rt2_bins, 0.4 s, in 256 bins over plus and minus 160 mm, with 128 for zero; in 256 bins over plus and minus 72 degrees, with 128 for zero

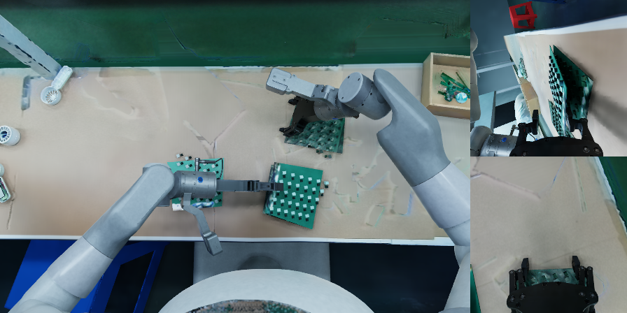R 432 -78 15, 16 46 -87, 95 -32 0, 69. L 251 -28 58, 0 -94 -35, 9 35 -93, 43. Camera 162 1 853, 20 7 -98, 0 -100 -7

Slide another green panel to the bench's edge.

0 122 86 128 128 128 102 0 129 130 124 128 128 128 0
